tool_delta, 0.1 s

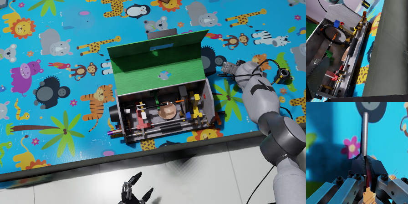R 376 1365 681, 12 84 53, 28 -54 79, 8. L -21 1302 179, 63 11 77, 41 79 -45, 100. Camera 1605, 0 93 36, 100 0 0

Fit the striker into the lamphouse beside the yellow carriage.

R499513475500500500492 L500500500500500500501
